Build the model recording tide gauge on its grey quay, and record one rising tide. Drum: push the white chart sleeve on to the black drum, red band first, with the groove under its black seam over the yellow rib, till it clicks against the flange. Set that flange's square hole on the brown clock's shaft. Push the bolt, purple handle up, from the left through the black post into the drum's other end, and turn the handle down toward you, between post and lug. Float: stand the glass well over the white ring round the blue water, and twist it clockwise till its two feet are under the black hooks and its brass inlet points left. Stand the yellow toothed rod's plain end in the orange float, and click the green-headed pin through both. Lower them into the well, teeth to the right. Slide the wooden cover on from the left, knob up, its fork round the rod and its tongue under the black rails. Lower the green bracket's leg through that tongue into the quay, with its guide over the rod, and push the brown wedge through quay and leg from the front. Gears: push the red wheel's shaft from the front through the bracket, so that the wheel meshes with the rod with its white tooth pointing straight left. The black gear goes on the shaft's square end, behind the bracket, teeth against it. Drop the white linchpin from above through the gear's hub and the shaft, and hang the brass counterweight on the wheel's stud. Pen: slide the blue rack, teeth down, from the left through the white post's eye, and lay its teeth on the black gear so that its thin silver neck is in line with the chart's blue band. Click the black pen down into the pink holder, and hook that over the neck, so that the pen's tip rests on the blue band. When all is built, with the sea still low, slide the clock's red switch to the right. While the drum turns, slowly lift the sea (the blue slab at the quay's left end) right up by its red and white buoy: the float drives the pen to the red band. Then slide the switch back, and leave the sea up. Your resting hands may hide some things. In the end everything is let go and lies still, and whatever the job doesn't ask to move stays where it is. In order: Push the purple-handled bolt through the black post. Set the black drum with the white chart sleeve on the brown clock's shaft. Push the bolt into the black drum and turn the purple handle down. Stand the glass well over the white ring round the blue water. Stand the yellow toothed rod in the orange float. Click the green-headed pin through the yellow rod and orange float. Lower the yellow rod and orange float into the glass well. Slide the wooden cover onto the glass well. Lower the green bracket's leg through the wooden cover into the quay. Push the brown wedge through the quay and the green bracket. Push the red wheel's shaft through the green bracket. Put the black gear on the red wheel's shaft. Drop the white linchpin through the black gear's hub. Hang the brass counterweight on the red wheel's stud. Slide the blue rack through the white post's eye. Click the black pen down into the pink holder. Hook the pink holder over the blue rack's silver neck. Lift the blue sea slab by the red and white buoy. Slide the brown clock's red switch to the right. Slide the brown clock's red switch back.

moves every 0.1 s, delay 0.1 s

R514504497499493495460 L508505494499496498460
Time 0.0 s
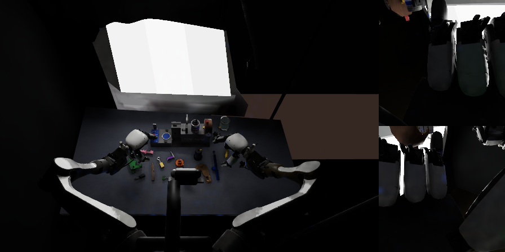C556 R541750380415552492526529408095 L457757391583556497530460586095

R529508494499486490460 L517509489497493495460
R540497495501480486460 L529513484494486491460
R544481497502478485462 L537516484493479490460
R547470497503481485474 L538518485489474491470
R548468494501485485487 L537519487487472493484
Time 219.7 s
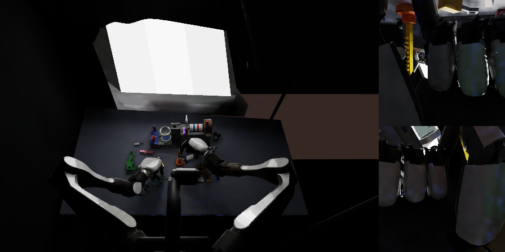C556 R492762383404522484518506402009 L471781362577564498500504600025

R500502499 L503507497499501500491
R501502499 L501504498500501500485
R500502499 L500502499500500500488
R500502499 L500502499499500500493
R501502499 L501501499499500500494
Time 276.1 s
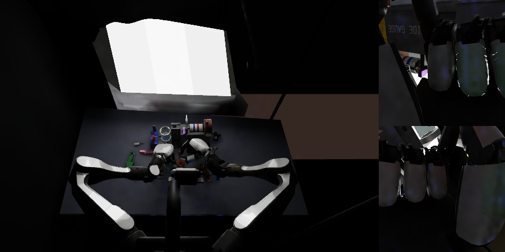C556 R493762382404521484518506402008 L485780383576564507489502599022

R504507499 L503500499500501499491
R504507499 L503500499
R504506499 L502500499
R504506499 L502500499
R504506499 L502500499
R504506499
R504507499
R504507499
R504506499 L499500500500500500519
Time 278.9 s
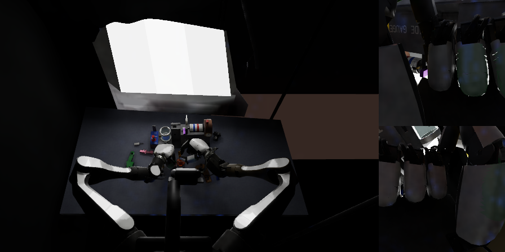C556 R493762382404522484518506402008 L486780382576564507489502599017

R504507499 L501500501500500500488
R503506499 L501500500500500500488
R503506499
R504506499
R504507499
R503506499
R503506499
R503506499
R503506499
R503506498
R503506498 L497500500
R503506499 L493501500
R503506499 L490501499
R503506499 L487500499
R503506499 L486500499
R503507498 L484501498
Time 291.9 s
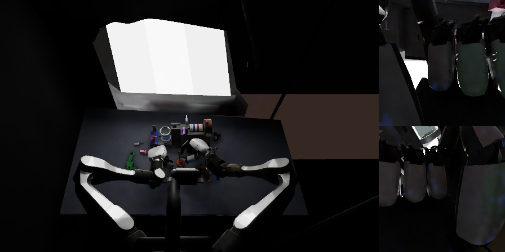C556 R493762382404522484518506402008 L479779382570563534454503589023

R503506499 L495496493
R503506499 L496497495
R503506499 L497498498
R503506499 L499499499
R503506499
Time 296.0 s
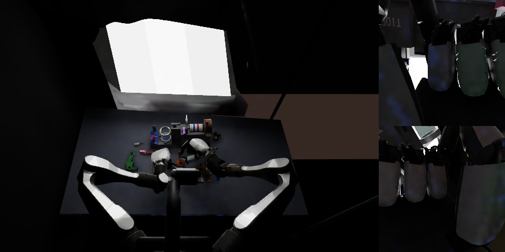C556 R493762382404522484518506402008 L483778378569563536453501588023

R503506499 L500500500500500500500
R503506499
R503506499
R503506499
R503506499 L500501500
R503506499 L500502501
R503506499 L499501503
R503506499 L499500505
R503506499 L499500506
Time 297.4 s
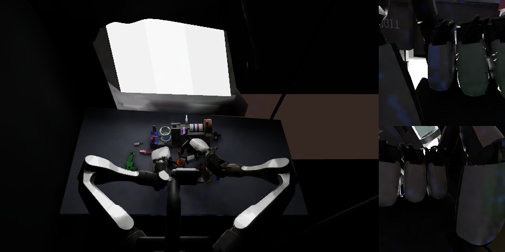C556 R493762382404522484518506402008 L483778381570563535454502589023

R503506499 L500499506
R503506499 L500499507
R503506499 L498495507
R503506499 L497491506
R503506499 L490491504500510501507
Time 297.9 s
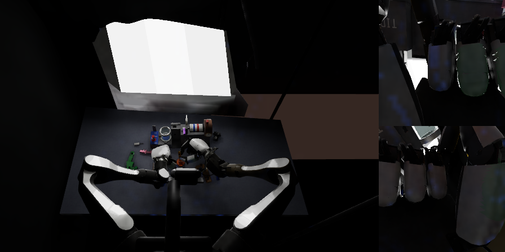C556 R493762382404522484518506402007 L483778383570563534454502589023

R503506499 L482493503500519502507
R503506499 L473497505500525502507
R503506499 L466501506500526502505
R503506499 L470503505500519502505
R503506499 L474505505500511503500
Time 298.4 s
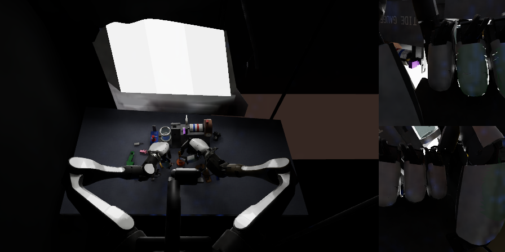C556 R493762382404522484518506402007 L479776383578562506490503599026

R503506499 L485503503500505502500
R503506499 L493501501
R503506499
R503506499
R504506499
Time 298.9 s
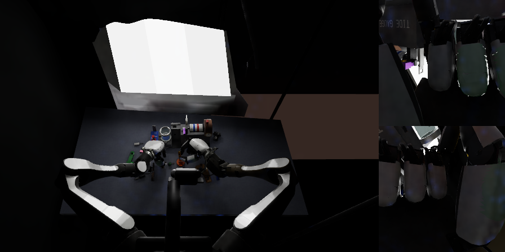C556 R493762382404522484518506402007 L473777385577564502496502600027

R503506499
R503506499
R504506499
R503506499 L503497492500502500500
R503506499 L506494485500504500500
R503506499 L510495481500506500500
R504506499 L508497483501506501500
R503506499 L507498486501505501500
R503506499 L507500489
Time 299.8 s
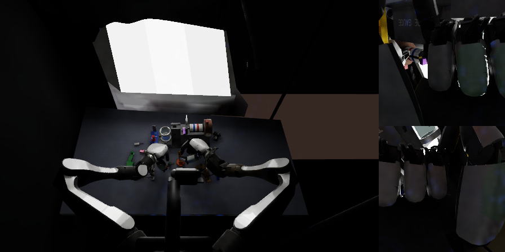C556 R493762382404522484518506402007 L478775378577564495504502600027

R503506499 L506502493499501500500
R503506499 L506503495
R503506499 L507503495499501499500
R503506499 L508502495
R504506499 L506502495500502500500
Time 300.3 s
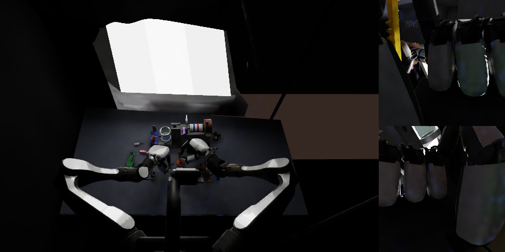C556 R493762382404522484518506402007 L479776376576564494506502600027

R503506499 L503503497
R503506499 L501505499
R504506499 L500504500
R503506499 L500502500
R503506499
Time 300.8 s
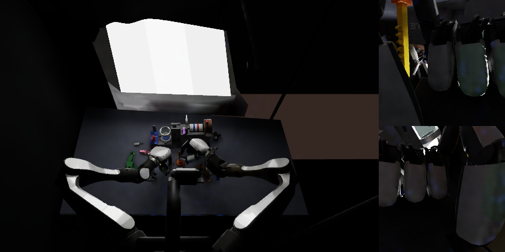C556 R493762382404522484518506402007 L481777375576564493508502600027

R504506499
R503506499
R504506499
R503506499
R503506499
R503506499 L500501501
R503506499 L500502500
R503506499 L500503500
R503506499 L500503499
R503506499 L500503500
R503506499 L500504499
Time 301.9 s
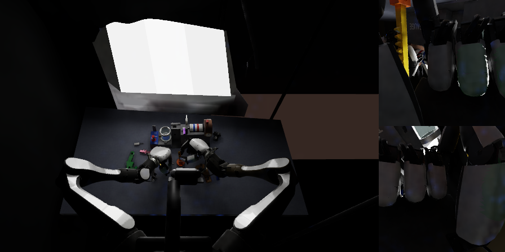C556 R493762382404522484518506402007 L481778375576564493508501600027

R503506499 L500504499
R503506499 L500500500
R503506499 L500500500500500500500
R504506499
R503506499
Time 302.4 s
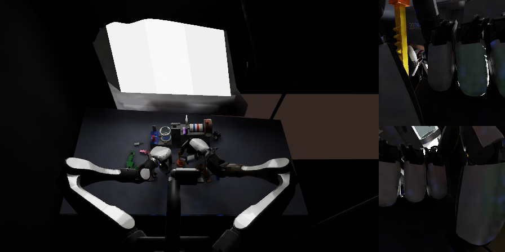C556 R493762382404522484518506402007 L481778375577564494508501600027

R503506499 L498498500
R503506499 L497496501
R503506499 L498496503
R504506499 L499498503
R503506499 L500500501
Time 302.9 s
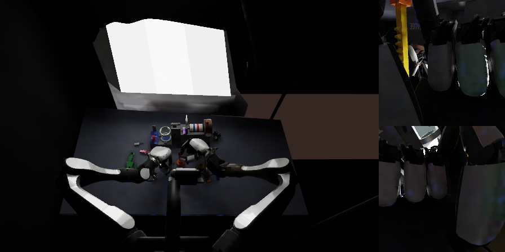C556 R493762382404522484518506402007 L481778375577564493508502600027

R503506499 L501502500
R503506499 L501504499
R503506499 L500504500
R503506499 L500503502
R503506499 L501501504
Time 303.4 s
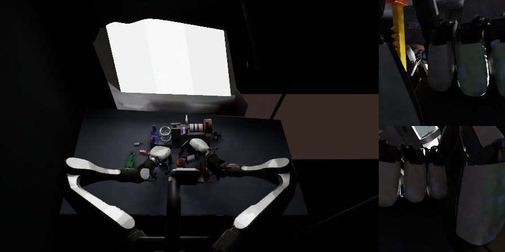C556 R493762382404522484518506402007 L481778376577564494507500600027

R503506499 L501501505
R503506499 L500501505
R504506499 L500501503
R503506499
R503506499
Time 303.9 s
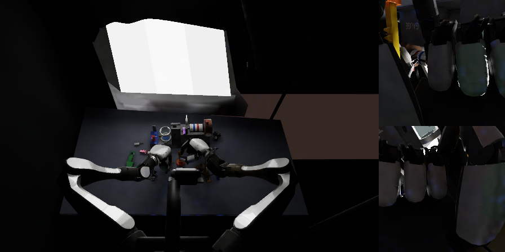C556 R493762382404522484518506402007 L480778378577564494507500600027

R503506499
R503506499
R503506499
R503506499
R503506499
R504506499 L500501501
R503506499 L500501503
R503506499 L500501505
R503506499 L500501505
R503506499 L499501506
R504506499 L499501506
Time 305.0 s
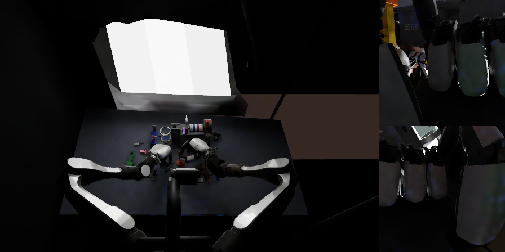C556 R493762382404522484518506402007 L481779379577564494507501600027

R503506499 L497498507
R503506499 L495496508
R504506499 L494493507
R504506499 L494490506
R503506499 L492492506501498501500
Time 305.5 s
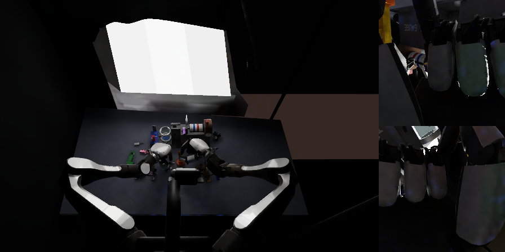C556 R493762382404522484518506402007 L480778381577564492509503600027

R503506499 L490497507501497501500
R503506499 L491499505500497500500
R503506499 L491500505500497500500
R503506499 L490501506500497500500
R503506499 L492503506
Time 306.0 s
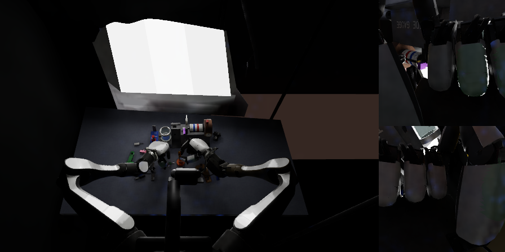C556 R493762382404522484518506402007 L478777383577563494505503600027

R504506499 L495504505
R503506499 L497503503
R503506499 L498501502
R504506499 L498500501
R503506499
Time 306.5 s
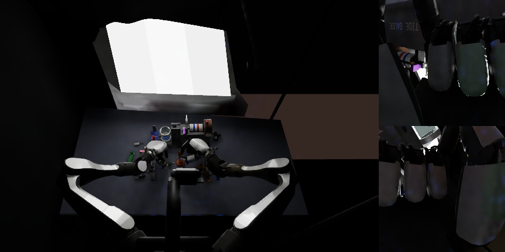C556 R493762382404522484518506402007 L475778385577564496503503600027

R503506499
R503506499 L498499501
R503506499
R503506499
R503506499 L501501495500497500500
R503506499 L502503489500493500500
R503506499 L507504489500489500500
R503506499 L512505492499486499500
R503506499 L517505496499489499500
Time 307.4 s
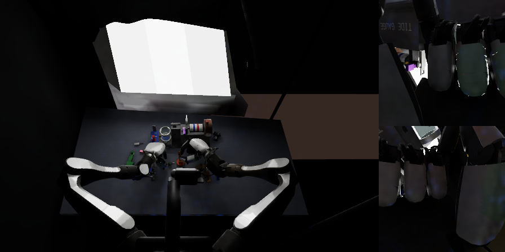C556 R493762382404522484518506402007 L474779383576565507490501600027

R503506499 L520505498500492499500
R503506499 L516503501500497498500
R503506499 L511502502
R504506499 L504500504
R503506499 L500498505
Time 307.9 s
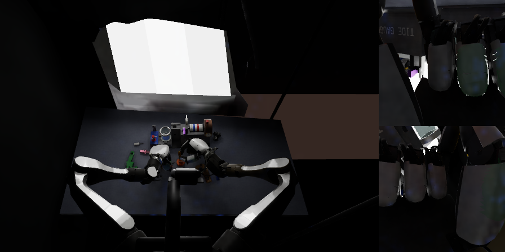C556 R493762382404522484518506402007 L480781382576564512482503598027

R503506499 L497496507
R503506499 L496496507501499501500
R503506499 L497496506
R503506499 L498496505
R503506499 L499496506
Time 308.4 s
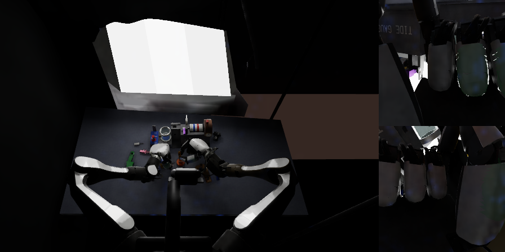C556 R493762382404522484518506402007 L480780384576564512482502598027

R503506499 L499495507
R504506499 L499495507
R503506499 L498495506
R503506499 L498495506
R504506499 L499497505
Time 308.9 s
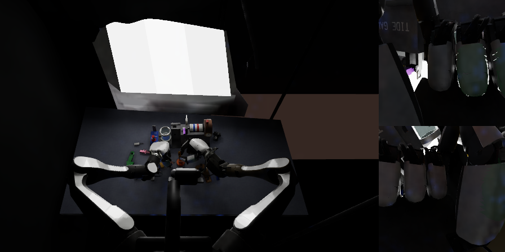C556 R493762382404522484518506402007 L480779386576564513482502598027

R503506499 L499498503
R503506499
R504506499
R503506499
R503506499
R504506499
R503506499
R503506499
R504506499
R503506499
R503506499 L502500501
R504506499 L504501501499501499500
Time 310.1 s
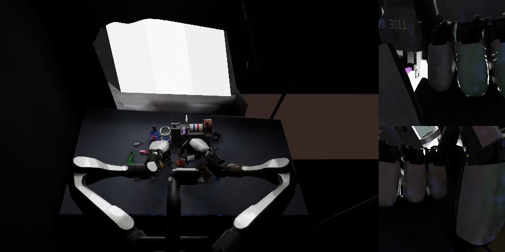C556 R493762382404522484518506402007 L480778387576564513481502598027

R503506499 L504501503
R503506499 L501501504
R503506499 L500500505
R503506499 L500500504
R503506499 L501500503
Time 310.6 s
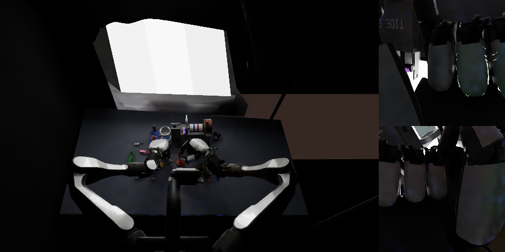C556 R493762382404522484518506402007 L479778389576564513481502598027

R503506499
R503506499
R503506499
R503506499
R504506499
R503506499
R503506499
R503506499
R503506499 L496499497500509502500
R503506499 L492498495500517503500
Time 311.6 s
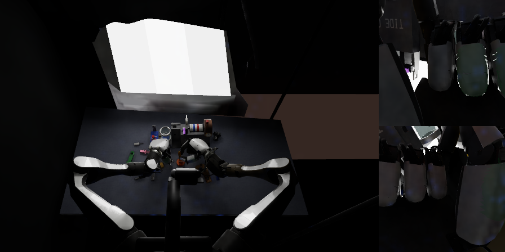C556 R493762382404522484518506402007 L480778389576564511484503599027

R503506499 L489500494500523504500
R503506499 L482502498501524506500
R503506499 L486506500500517505500
R503506499 L493508500499510503500
R503506499 L497506499499505501500
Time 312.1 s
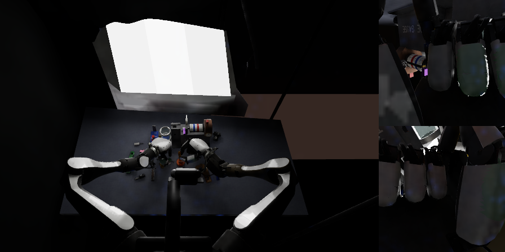C556 R493762382404522484518506402007 L479779387572567485518502598027

R503506499 L498504499
R503506499 L498502499
R503506499
R503506499
R503506499
R503506499
R503506499
R504506499
R503506499 L502502501501501500500
R503506499 L504504502
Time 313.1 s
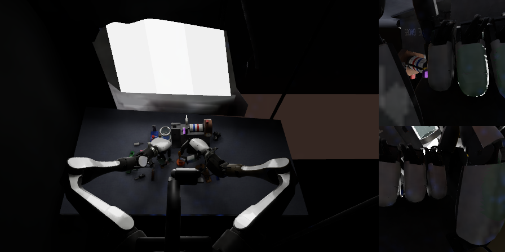C556 R493762382404522484518506402007 L478780387571568483521503598027

R504506499 L504505501501502500500
R503506499 L505505499500503500500
R503506499 L503505499500502500496
R504506499 L501504500
R503506499 L500504500500500500488
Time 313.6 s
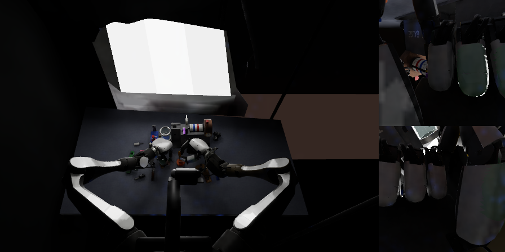C556 R493762382404522483518506402007 L479781387571568481524502597027

R503506499 L500503500500500500489
R503506499 L501502500501500500477
R503506499 L501501500501500500481
R503506499 L501501500500500500487
R503506499 L500501500500500500487
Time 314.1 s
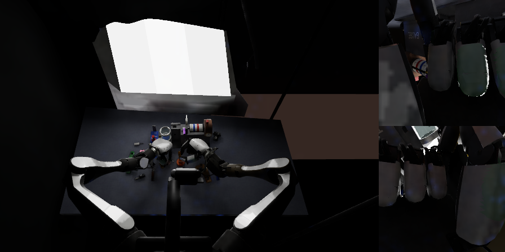C556 R493762382404522483518506402007 L479782387571568481524501597017

R503506499 L501501500500500500487
R503506499
R503506499
R503506499
R503506499
R503506499
R503506499
R503506499
R503506499
R504506499 L499495500
R504506499 L497489500
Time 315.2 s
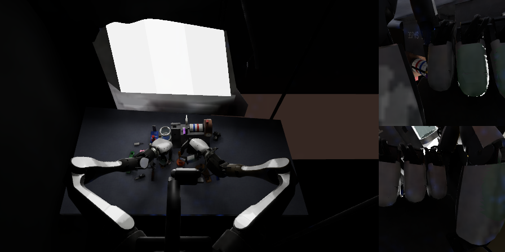C556 R493762382404522483518506402007 L479782387571568482524501597017

R503506499 L498485498501489500490
R503506499 L500484495501478500490
R504506499 L504488490500475497490
R503506499 L508494486500479497490
R503506499 L508497490501484498490
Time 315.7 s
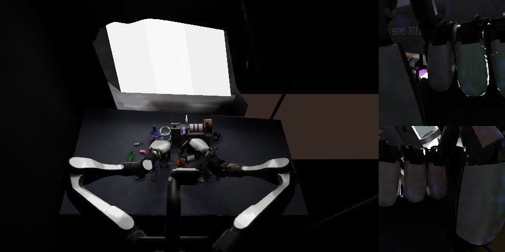C556 R493762382404522483518506402007 L479779385573569500498502600017

R503506499 L509497493501487498490
R504506499 L510498496501493499490
R503506499 L510498500
R504506499 L509497502
R504506499 L508496503
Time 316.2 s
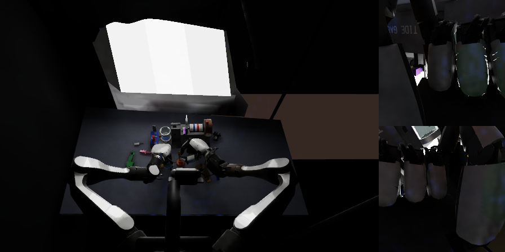C556 R493762382404522483518506402007 L482779382573568511484501599017

R503506499 L504497503
R503506499 L501497503
R503506499 L499497503
R503506499 L498497503
R503506499 L498497503
R503506499 L499497503
R503506499 L499498502
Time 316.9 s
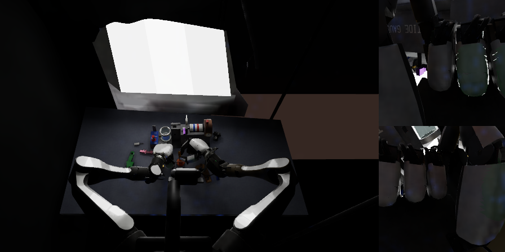C556 R493762382404522483518506402007 L484779382573568511484501599017

R503506499
R503506499
R503506499
R503506499 L501500500
R504506499 L503500500
R503506499 L504499500
R503506499 L504499500
R503506499 L505500500
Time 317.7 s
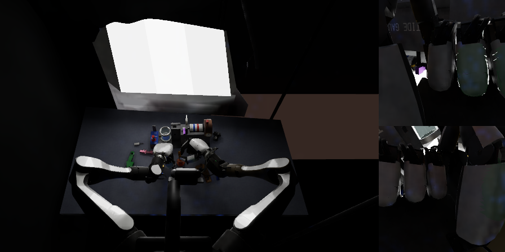C556 R493762382404522483518506402007 L484778383573568512483500599017

R503506499 L505500500
R503506499 L505501500
R503506499 L505501500
R503506499 L504500500
R503506499 L503500499
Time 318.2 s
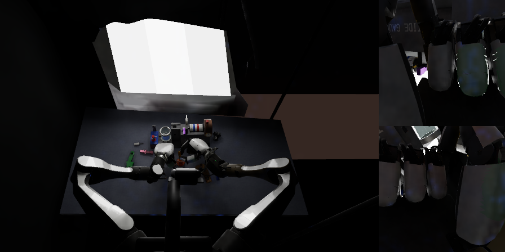C556 R493762382404522483518506402007 L485778383572568512483500599017

R503506499 L503500500
R503506499 L503499500
R503506499 L502499500
R504506499
R503506499
R503506499
R504506499 L503500500
R503506499 L504500500
R503506499 L505500500
R503506499 L505499500
R503506499 L504499500
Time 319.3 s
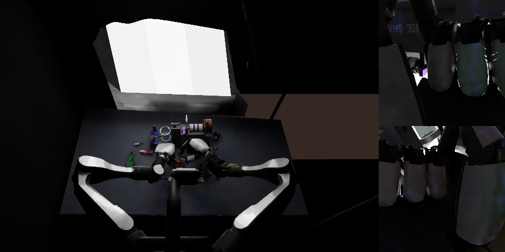C556 R493762382404522483518506402007 L486779383572568512483501599017

R503506499 L504500500
R503506499 L505500500
R503506499 L505499500
R503506499 L503499500
R503506499 L503499500
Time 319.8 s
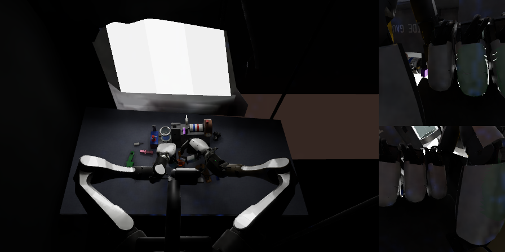C556 R493762382404522483518506402007 L487779383572568512483501599017

R503506499 L503499500
R504506499 L502499500
R503506499 L502499500
R503506499 L502499500
R503506499 L502499500
R504506499 L502500500
R503506499
R503506499
R504506499
R503506499
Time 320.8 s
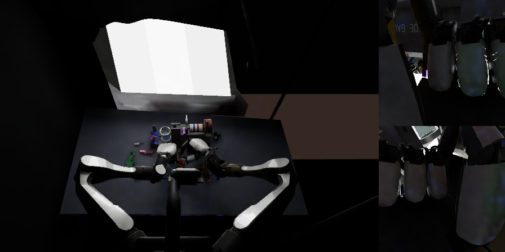C556 R493762382404522483518506402007 L488779383572568512483501599017

R503506499
R503509497
R502511495
R502512495
R502511495 L500500500
R503511496499499497498 L501500500
R503511496499499497498 L503500500
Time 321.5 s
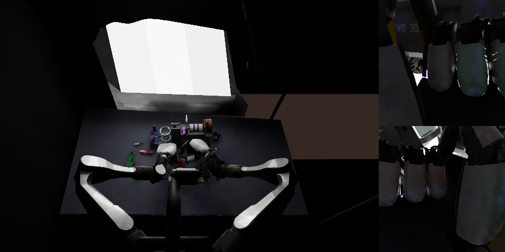C556 R493762382403521485517507402007 L488779383572568512483501599017

R503511496498499497498 L504500500
R502511496498499497498 L506500499
R502511496498499497498 L507499499
R502511495498499497498 L506499499
R502511495498499496498 L506500499
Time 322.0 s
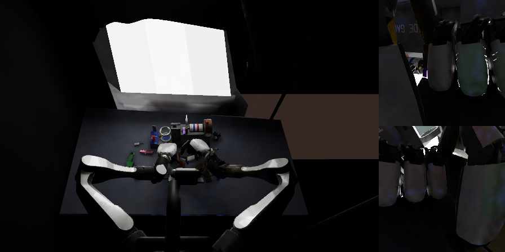C556 R493762382403520485517508402007 L488778383571569513482500598017

R502511495498499496498 L506500499
R502511495498499496498 L506500499
R502511495498499496498 L506500499
R502511495498498496498 L505500499
R502511494498498497498 L505500498
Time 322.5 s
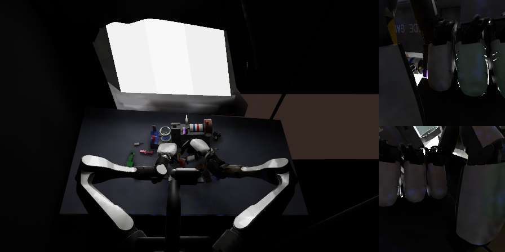C556 R494762382403520485517508402007 L489778383571569513482500598017

R502511495498499497498 L505500498
R502511495498499496498 L505500498
R502511495498499496498 L505500498
R501511494498498496498 L501500499
R501511494498498496498 L498500500
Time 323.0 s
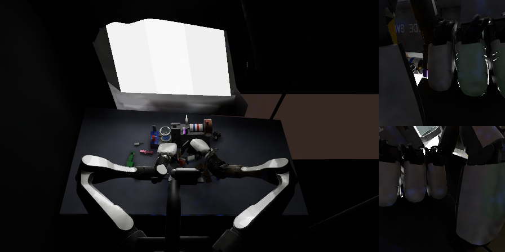C556 R494762382403520485517508402007 L489778383571569513482500598017

R502511494498498497498 L498500500
R502511494498499497498 L497500500
R502511495498499496498 L496500500
R501511495498499496498 L496500500
R501511494498498496498 L496500500
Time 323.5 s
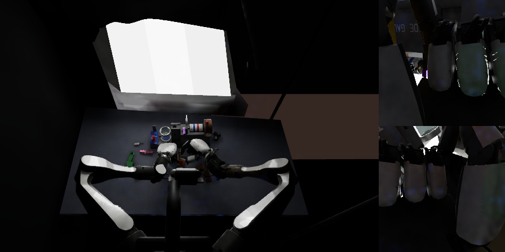C556 R494762382403520485517508402007 L489779383572568512483501599017

R502511494498498496498 L496500500
R502511495498498497498 L496500500
R502511495498499497498 L496500500
R502511495498499496498 L497500499
R502511495498499496498 L498500500
